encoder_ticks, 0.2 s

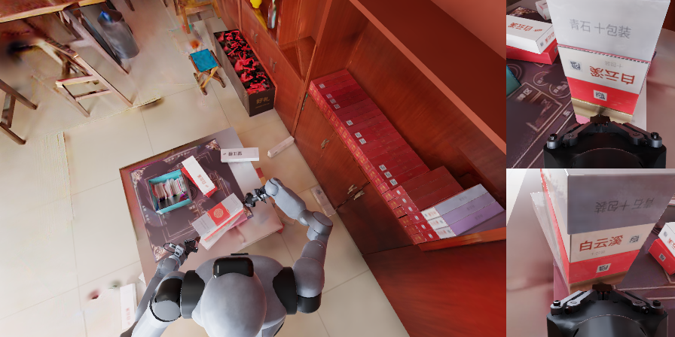R joints -18 67 -41 55 7 12 -60, 451 24 118, -13 69 -71, 94 31 13, 0. L joints 107 -56 -33 -106 -12 11 18, 270 258 122, 60 -37 -71, -53 -85 -1, 0. Camera 40 -42 1551, 42 -2 -91, -4 -100 0
1846,2812,1583,2678,2133,2183,1366,0,3267,1412,1673,842,1915,2173,2258,0

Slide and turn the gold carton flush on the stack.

1845,2839,1575,2683,2138,2199,1346,0,3285,1395,1670,815,1907,2150,2253,0
